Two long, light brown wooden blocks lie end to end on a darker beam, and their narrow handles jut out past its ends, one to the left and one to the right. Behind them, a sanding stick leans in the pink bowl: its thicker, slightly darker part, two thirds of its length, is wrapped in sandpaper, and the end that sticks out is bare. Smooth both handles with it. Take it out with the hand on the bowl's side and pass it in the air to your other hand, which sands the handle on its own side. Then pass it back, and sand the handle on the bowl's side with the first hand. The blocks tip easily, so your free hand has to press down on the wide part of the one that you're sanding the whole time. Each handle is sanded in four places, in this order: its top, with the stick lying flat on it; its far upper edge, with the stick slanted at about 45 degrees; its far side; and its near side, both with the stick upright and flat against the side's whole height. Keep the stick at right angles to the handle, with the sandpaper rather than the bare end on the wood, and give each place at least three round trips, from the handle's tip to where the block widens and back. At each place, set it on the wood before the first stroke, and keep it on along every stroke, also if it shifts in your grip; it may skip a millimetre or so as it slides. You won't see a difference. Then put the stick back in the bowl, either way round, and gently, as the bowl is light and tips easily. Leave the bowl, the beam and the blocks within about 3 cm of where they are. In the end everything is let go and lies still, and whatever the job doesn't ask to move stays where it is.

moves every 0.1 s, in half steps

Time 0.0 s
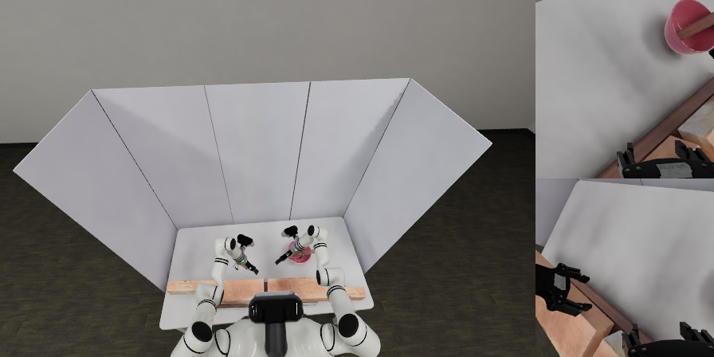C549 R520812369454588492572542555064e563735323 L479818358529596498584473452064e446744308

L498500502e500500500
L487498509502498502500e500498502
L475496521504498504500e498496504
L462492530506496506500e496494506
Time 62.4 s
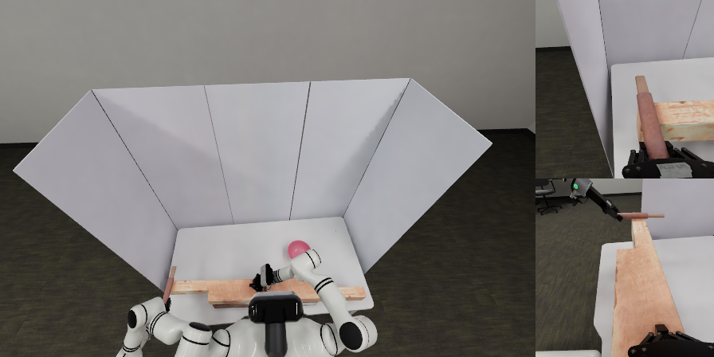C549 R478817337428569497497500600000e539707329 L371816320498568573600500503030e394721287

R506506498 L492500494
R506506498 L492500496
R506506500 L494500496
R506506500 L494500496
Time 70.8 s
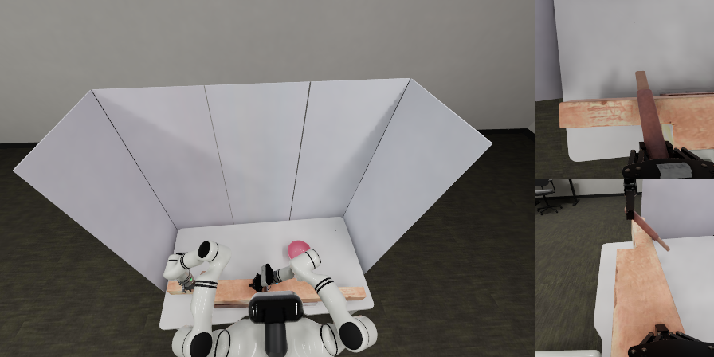C549 R479817337428570497497500600000e539707329 L410800328500600500600500504030e453686328

R506506498 L472500500
R506506498 L472500500
R506506498 L480498499
R506506498 L478498499
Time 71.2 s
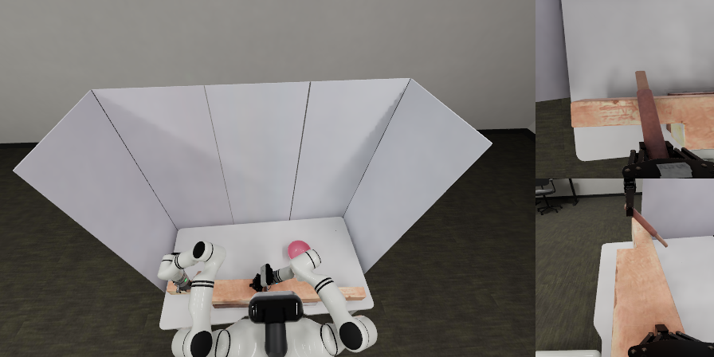C549 R479817337428570497496500600000e539707329 L405800327500600500600501504030e449687328

R506506500 L476500501
R506506500 L472500500
R506506498 L474500501
R506506498 L472500500
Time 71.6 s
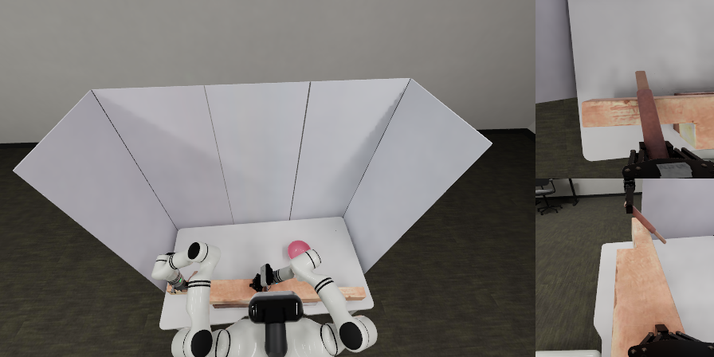C549 R479817337428570497496500600000e539707329 L399801327500600500600500504030e443688328

R506506498 L472500500
R506506498 L472498498
R506506500 L478498499498500500490
R506506500 L478500501
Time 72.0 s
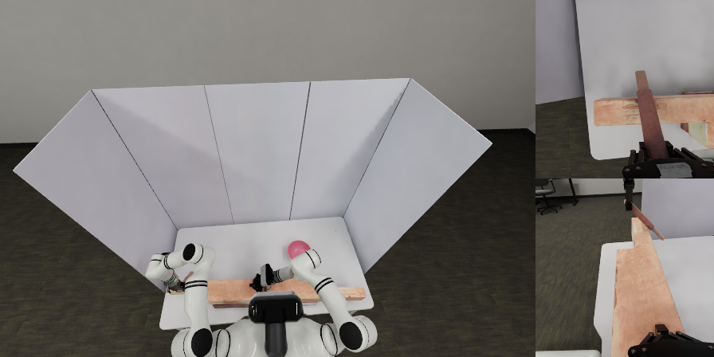C549 R479817337428570497497500600000e539707329 L393800327499600499600501503030e439690328

R506506498 L478500501
R506506498 L472500498
R506506500 L472500498
R506506500 L472500498
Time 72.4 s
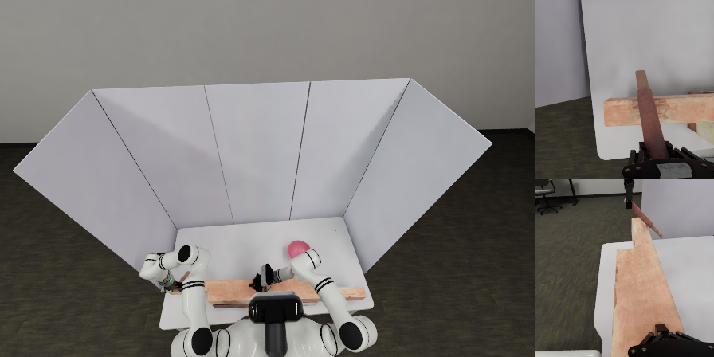C549 R479817337428570497497500600000e539707329 L388801327499600499600501503030e434692327

R506506498 L472498498
R506506498 L470498498
R506506498 L476498499
R506506498 L478500499
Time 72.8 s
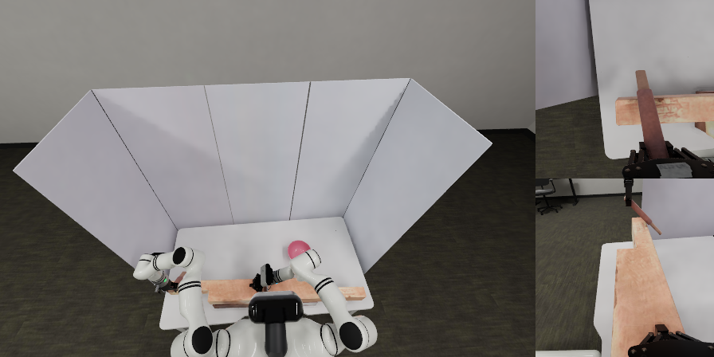C549 R479817337428570497496500600000e539707329 L382800327499600499600501503030e429693326

R506506500 L476500501
R506506498 L472498498
R506506498 L470498498
R506506498 L470500498
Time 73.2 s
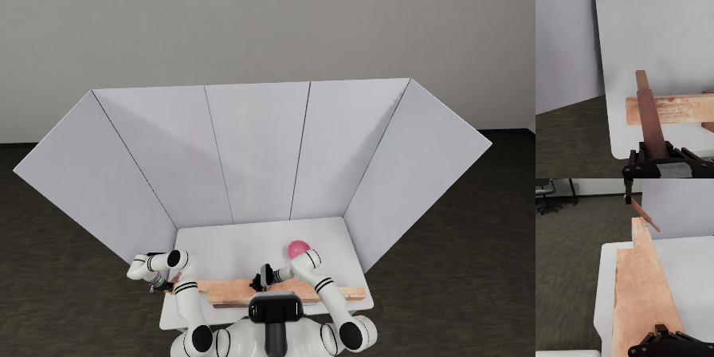C549 R479817337428570497496500600000e539707329 L376801327500600499600501503030e424695324

R506506500 L472500498
R506506500 L472498498
R506506498 L478498499
R506506498 L500498498
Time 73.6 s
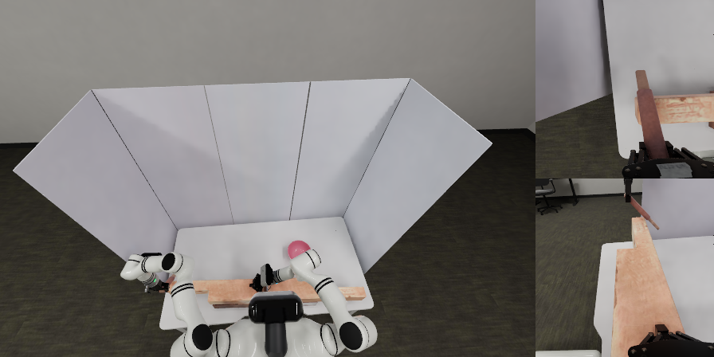C549 R479817337428570497496500600000e539707329 L371800326499600499600501503030e420697322

R506506498 L522500501498500498490
R506506498 L532500504
R506506500 L536500506
R506506498 L534500506498500500490
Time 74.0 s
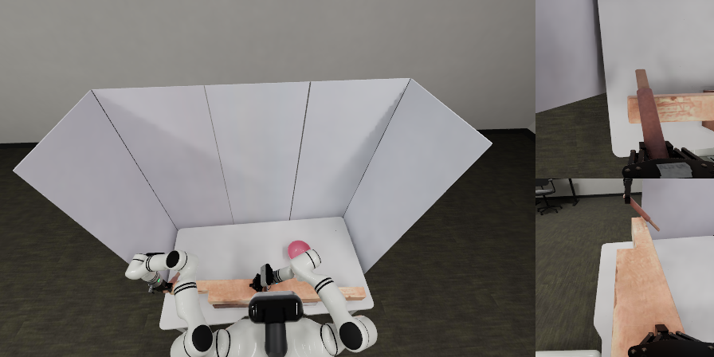C549 R479817337428570497497500600000e539707329 L377800326500600498600500504030e425695324

R506506498 L534500506
R506506498 L534500506
R506506498 L526500505
R506506498 L526500505498502500490
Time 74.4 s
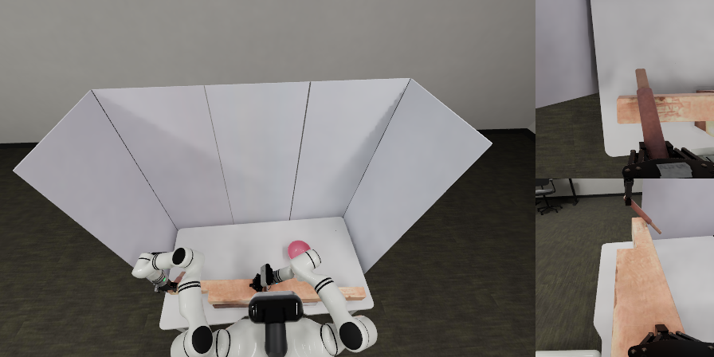C549 R479817337428570497496500600000e539707329 L382800326500600497600500505030e430694326

R506506500 L528500506
R506506500 L532500506
R506506498 L532500504
R506506498 L534500506
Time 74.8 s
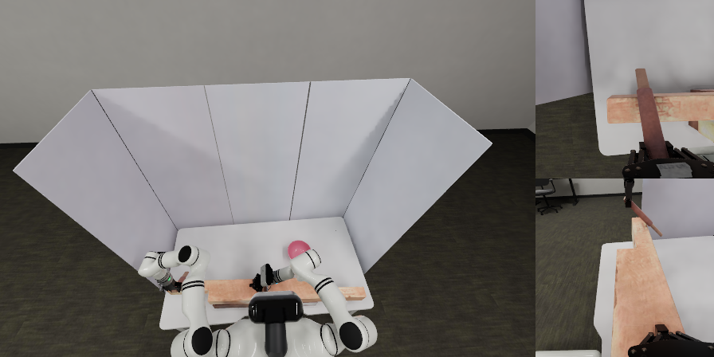C549 R479817337428570497496500600000e539707329 L387800326500600496600501504030e434693327

R506506498 L536500506
R506506498 L534500506
R506506498 L532500506
R506506498 L524502505
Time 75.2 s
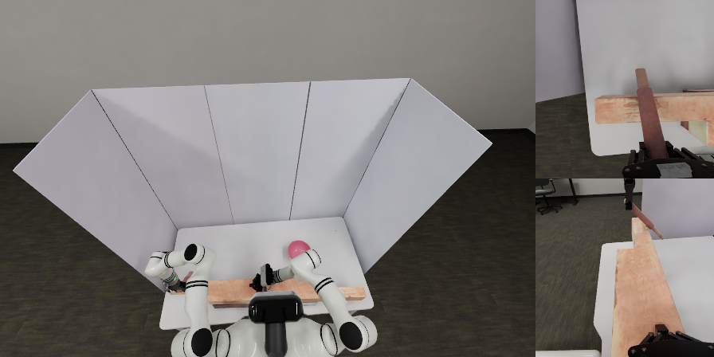C549 R479817337428570497496500600000e539707329 L393800327500600496600500504030e440692328

R506506498 L524502505
R506506498 L528500504
R506506498 L534500506
R506506498 L534500506
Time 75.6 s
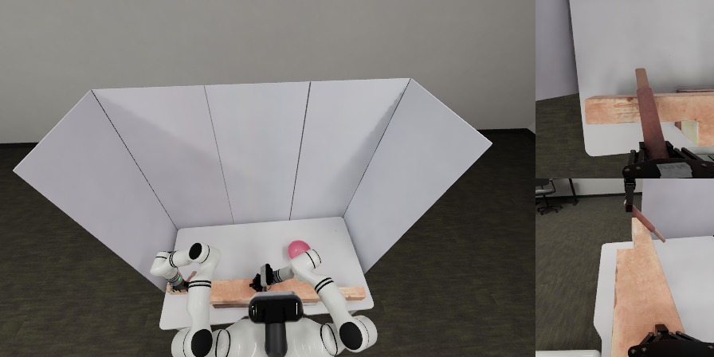C549 R479817337428570497496500600000e539707329 L398800327500600496600500504030e444691329

R506506498 L534500506
R506506500 L534500506
R506506498 L534502506
R506506498 L532502504
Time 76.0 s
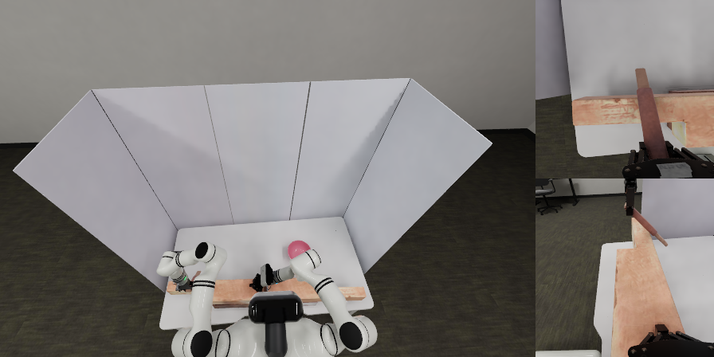C549 R479817337428570497496500600000e539707329 L405800327500600496600500504030e450690329

R506506498 L522500503
R506506498 L520500503
R506506498 L524500503
R506506498 L526500503
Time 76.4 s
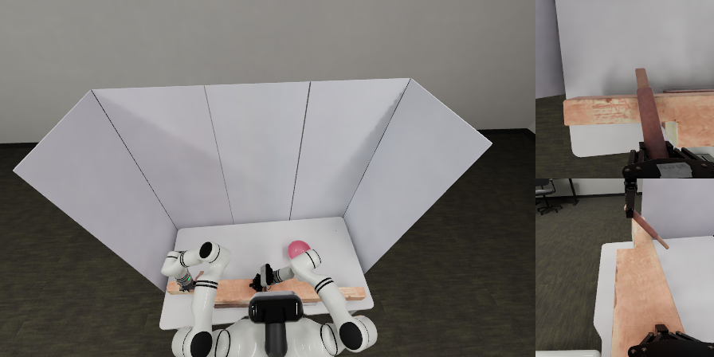C549 R479817337428570497496500600000e539707329 L409800327500600496600500504030e454689328

R506506500 L522500505
R506506500 L520500505
R506506498 L520500503
R506506498 L518500503
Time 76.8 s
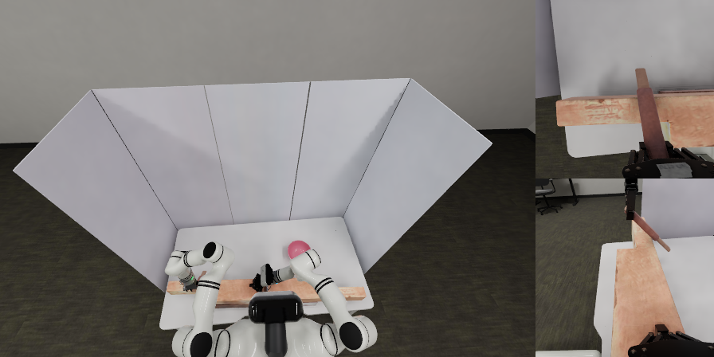C549 R479817337428570497496500600000e539707329 L412800327500600496600500504030e457689328

R506506498 L516500503
R506506498 L514500503
R506506498 L512500503
R506506498 L512500503
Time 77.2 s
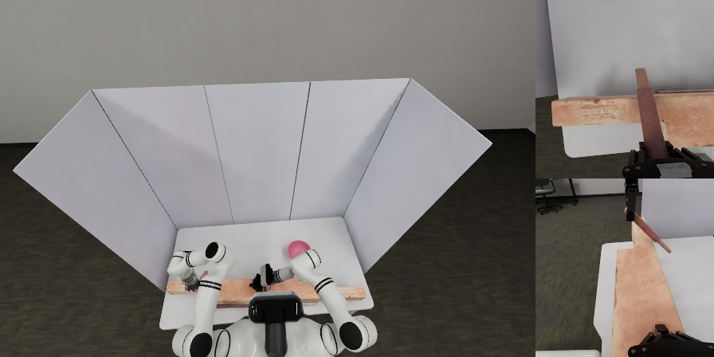C549 R479817337428570497496500600000e539707329 L414800328500600496600500504030e459689328

R506506498 L512502503
R506506498 L512502503
R506506498 L510500503
R506506498 L510500503
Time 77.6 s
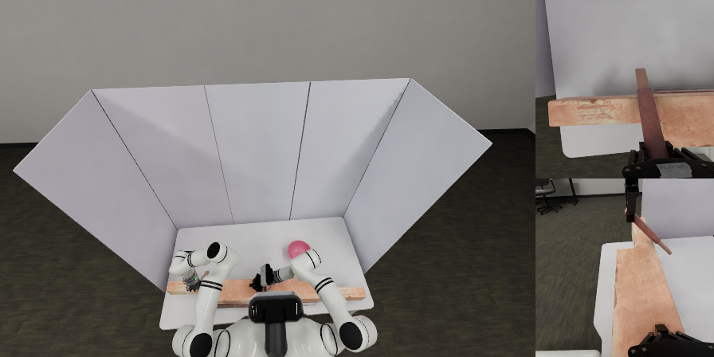C549 R479817337428570497496500600000e539707329 L416800328500600496600500504030e460689327

R506506498 L508500502
R506506498 L508500502
R506506498 L508500502
R506506498 L508500502
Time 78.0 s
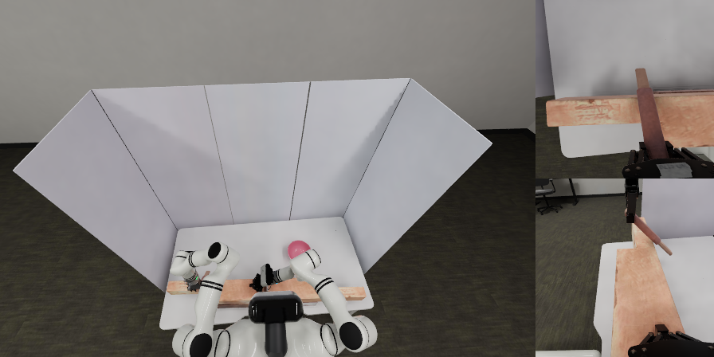C549 R479817337428570497496500600000e539707329 L417800328500600496600500504030e461688327

R506506498 L508500502
R506506498 L508500502
R506506498 L510500503
R506506500 L508500502
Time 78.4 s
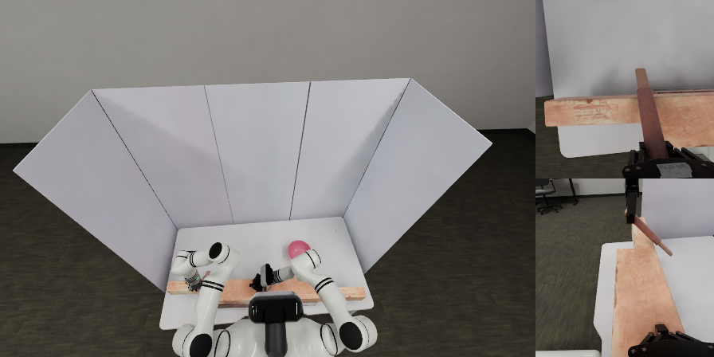C549 R479817337428570497496500600000e539707329 L418800328500600496600500504030e462688327

R506506498 L508502502
R506506498 L508502502
R506506498 L508500502
R506506498 L504500502
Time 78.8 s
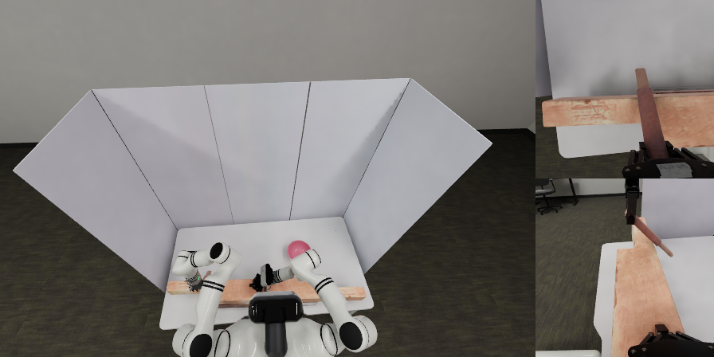C549 R479817337428570497496500600000e539707329 L419800328500600496600500504029e463688327

R506506498
R506506498
R506506498
R506506498
R506506498
R506506498
R506506498
R506506498
R506506498
R506506498
R506506498
R506506498
R506506498 L488500499498500500490
R506506498 L476500497
R506506498 L480500495498500500490
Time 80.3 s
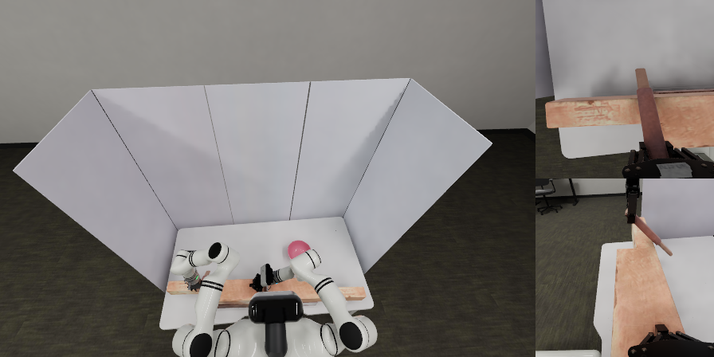C549 R479817337428570497496500600000e539707329 L417801328500600495600500503029e461689327

R506506498 L482500495
R506506498 L476500497
R506506498 L468498496
R506506498 L468498496
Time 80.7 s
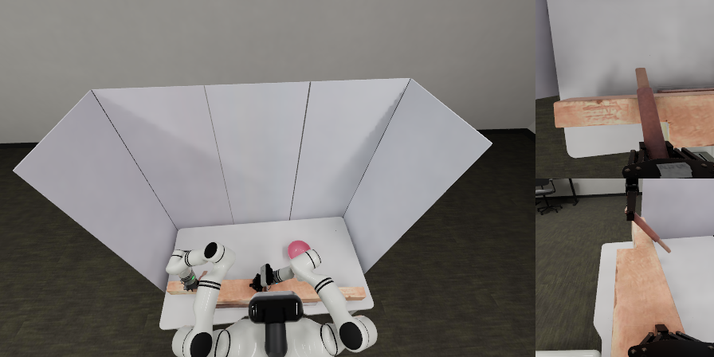C549 R479817337428570497496500600000e539707329 L413801328500600495600500503030e458690328

R506506498 L468500496
R506506498 L468500496
R506506498 L468498496498498500490
R506506498 L474498497
